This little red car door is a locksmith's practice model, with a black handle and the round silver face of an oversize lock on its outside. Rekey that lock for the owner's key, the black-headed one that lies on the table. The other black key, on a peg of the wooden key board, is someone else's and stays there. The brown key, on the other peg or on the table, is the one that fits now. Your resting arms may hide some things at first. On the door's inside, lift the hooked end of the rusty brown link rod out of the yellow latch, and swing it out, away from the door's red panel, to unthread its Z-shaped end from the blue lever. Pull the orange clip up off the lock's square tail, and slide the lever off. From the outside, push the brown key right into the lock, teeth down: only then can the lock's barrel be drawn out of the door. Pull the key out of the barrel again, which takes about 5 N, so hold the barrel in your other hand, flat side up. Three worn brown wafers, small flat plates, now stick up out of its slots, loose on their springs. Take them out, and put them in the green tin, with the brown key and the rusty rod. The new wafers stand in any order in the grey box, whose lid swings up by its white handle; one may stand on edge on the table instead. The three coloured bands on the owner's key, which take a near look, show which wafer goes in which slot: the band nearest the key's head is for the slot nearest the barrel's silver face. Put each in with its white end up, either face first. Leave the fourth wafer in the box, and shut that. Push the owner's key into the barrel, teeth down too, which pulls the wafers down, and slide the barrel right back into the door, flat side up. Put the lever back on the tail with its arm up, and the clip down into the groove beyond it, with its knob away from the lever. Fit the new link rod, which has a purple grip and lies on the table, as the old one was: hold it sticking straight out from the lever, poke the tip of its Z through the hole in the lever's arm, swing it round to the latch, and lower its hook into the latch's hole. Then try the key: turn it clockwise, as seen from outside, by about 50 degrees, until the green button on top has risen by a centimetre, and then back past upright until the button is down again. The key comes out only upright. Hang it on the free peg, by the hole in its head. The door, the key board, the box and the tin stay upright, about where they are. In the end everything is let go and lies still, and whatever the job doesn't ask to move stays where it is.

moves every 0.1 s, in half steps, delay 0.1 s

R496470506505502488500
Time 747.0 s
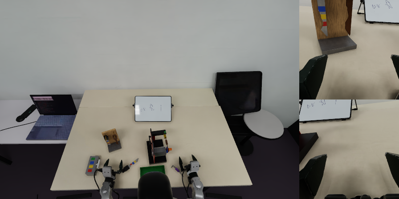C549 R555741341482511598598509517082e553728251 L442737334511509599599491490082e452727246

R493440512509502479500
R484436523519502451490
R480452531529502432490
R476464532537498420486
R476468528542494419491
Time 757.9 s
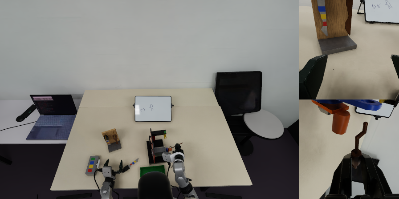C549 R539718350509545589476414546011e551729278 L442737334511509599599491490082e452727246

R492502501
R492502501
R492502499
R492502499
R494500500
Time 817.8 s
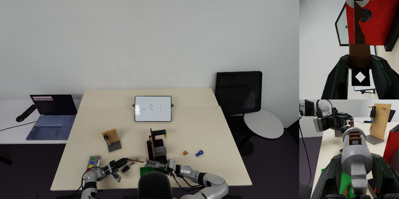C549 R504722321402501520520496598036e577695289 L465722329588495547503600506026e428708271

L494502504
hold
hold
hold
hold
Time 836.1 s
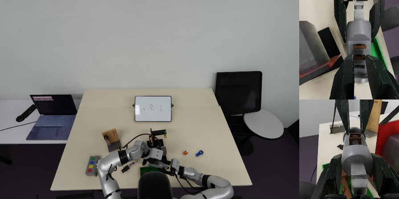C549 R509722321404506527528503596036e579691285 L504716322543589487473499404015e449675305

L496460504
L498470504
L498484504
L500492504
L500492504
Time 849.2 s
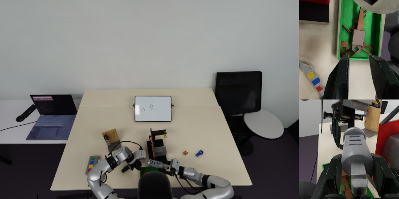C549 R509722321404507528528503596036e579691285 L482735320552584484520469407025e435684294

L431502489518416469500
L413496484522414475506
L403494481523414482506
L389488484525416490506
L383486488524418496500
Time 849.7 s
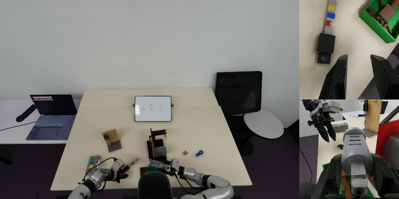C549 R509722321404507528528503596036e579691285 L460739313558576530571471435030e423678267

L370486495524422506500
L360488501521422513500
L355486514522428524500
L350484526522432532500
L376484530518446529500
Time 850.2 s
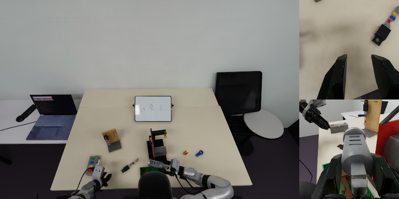C549 R509722321404507528528503596036e579691285 L434736314527569567596485477031e426666260

L400484531516458527500
L439492516509476517500
L466498504501486510500
L480500497500494506500
L486502495498494504500
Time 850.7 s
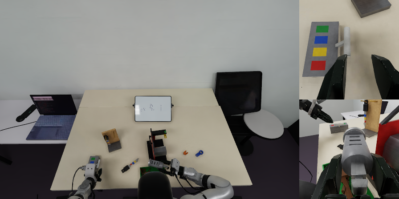C549 R509722321404507528528503596036e579691285 L420733320504564577600499496031e426667260

L486504493
L487504491
L490502493
L492502493
L494502496
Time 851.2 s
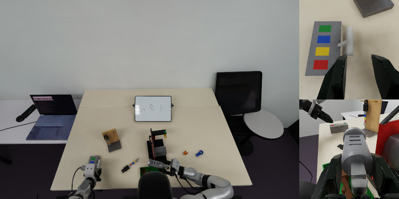C549 R509722321404507528528503596036e579691285 L419733320502564577600500498031e426667260

L496502496
hold
hold
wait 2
L493512508
L487526513
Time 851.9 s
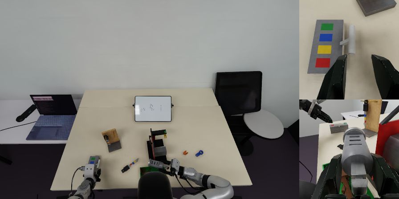C549 R509722321404507528528503596036e579691285 L418734319501565576600500499031e425667260

L489532521
L492526528
L496520532
L498518532
L501508522502502500485
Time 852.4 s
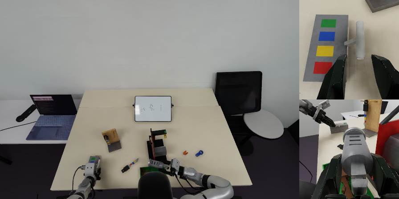C549 R509722321404507528528503596036e579691285 L416740323501565576600499500031e423674262

L501502514502502500485
L503496508502502500490
L505496508
L505494508
L505494508
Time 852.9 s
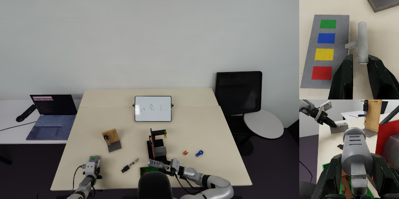C549 R509722321404507528528503596036e579691285 L416742324501566575600499500017e423676263

L505494508
L498488506
L492482503
L482478499
L476474500
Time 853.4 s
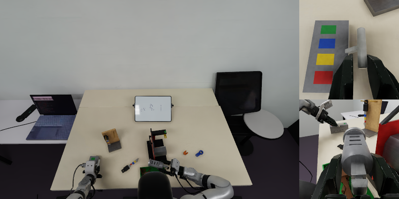C549 R509722321404507528528503596036e579691285 L416740325502565576600500498017e423675263

L466470500
L458468499
L448468500
L446472500
L444478498
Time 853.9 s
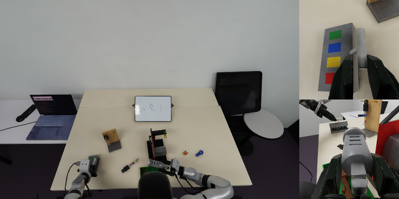C549 R509722321404507528528503596036e579691285 L409734326503565576600499497017e423673262

L444482498
L444488498
L446492498
L448496499
L450498499
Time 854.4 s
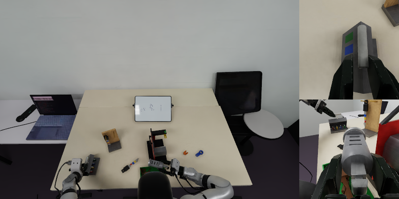C549 R509722321404507528528503596036e579691285 L399731326502565576600499499017e423675263

L454500497
L454502497
L458504497
L460506495
L464504494
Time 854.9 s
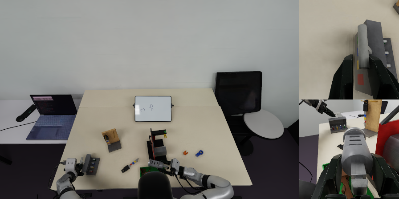C549 R509722321404507528528503596036e579691285 L391733326502565576600499498017e422682267

L466504494
L470506494
L470508494
L474506492
L477506490
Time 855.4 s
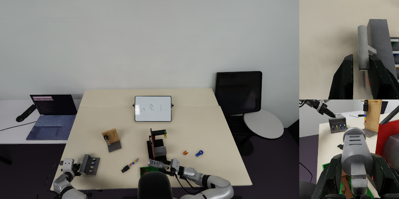C549 R509722321404507528528503596036e579691285 L387735327503564577600498498017e423689271

L479504491
L483506491
L481506489498494504500
L483504487496496506500
L489502491e505510510
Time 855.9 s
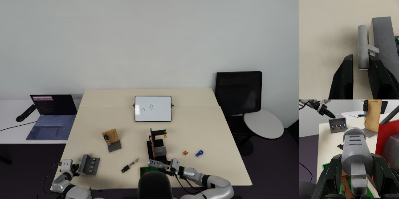C549 R509722321404507528528503596036e579691285 L384736327501564577600499499017e424694276

L492500493
L494498496
L496498496
L496498498
L496498498
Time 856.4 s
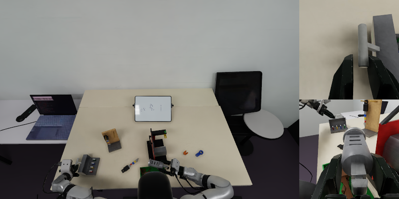C549 R509722321404507528528503596036e579691285 L383737326500565576600500500017e425695277

L496498498
L496498498
hold
hold
hold
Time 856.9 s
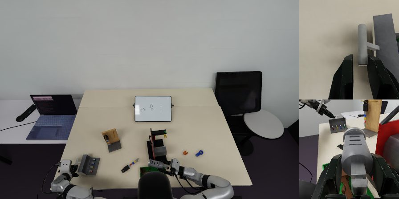C549 R509722321404507528528503596036e579691285 L383736326499565576600501500017e425695277

hold
L500504502502498500507
L500504502502498500507
hold
hold
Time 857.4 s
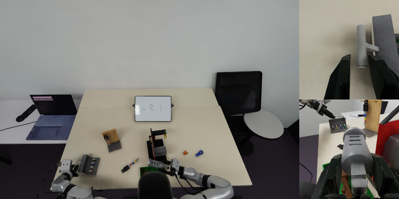C549 R509722321404507528528503596036e579691285 L383737326500565576600501500022e425695277

hold
hold
hold
hold
hold
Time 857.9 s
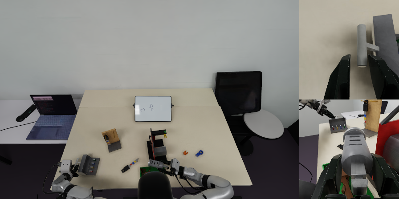C549 R509722321404507528528503596036e579691285 L383737326499564576600500500023e425695276

hold
L500496494
L501492490
L501488488
L506488494
L509486493
L501478482
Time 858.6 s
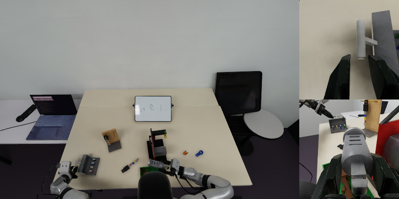C549 R509722321404507528528503596036e579691285 L383736323499565576600501501023e423690271

L509464483496504498500
L519456489492506495500
L540454495480508497505
L560464498468510496505
L578488503462508495507
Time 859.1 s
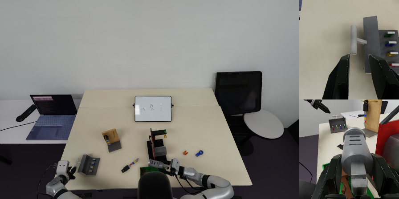C549 R509722321404507528528503596036e579691285 L386727320502570572600500498026e422680266

L584512504458506497505
L574528505462502499500
L562532508466500502500
L543536513472498504500
L535538516474498504500
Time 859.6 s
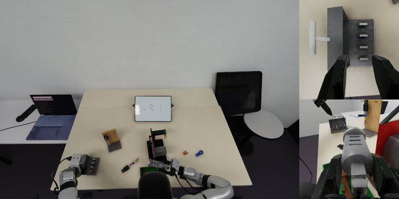C549 R509722321404507528528503596036e579691285 L402730322505586551600497496031e423674266

L519540519476496504500
L509540521476494504500
L495522514486494505500
L490506505494496506500
L490496499
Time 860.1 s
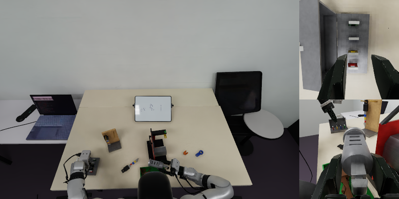C549 R509722321404507528528503596036e579691285 L406738325503593536600498499031e423680274

L498496502
L500496504
L502496506
L502496504
L502496506
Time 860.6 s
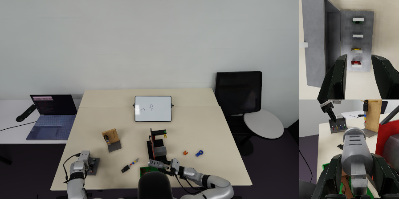C549 R509722321404507528528503596036e579691285 L405738324501594535600499500031e423680274

L502496506
hold
hold
hold
hold
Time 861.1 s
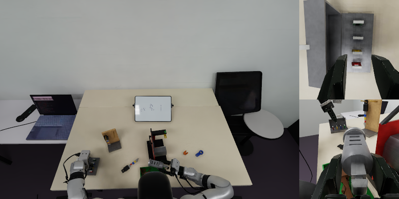C549 R509722321404507528528503596036e579691285 L405738325501593536600500499031e423680274

L500514500500502502500
L502528502
L502536502
L500534502
L498532498
L498534496
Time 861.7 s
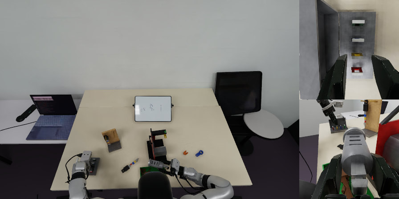C549 R509722321404507528528503596036e579691285 L405743326500593536600501498031e423683275

L498524496
L498512496
L498504496
L498504496
L498504494
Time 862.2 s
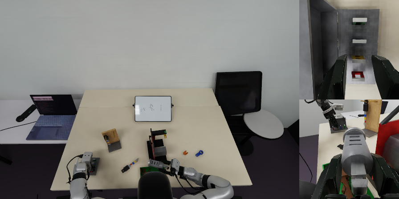C549 R509722321404507528528503596036e579691285 L405746326500593537600501498031e424685276

L498504494
L500504496
hold
hold
hold
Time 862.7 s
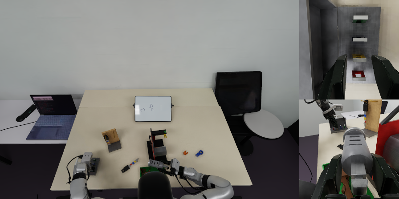C549 R509722321404507528528503596036e579691285 L405747325500593536600500498031e424685276

L500500500500502500469
L500500500500502500469
L500498500500502500482
L500498500500500500485
L500498500500500500485
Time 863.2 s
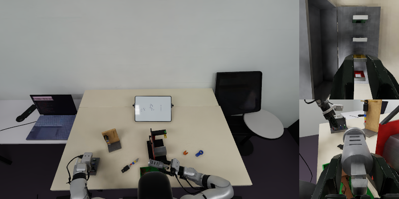C549 R509722321404507528528503596036e579691285 L405747325500593536600500498015e424685276

L500498500500500500485
L500492500
L500484500
L500478502
L500476502
L500470502
L500464500
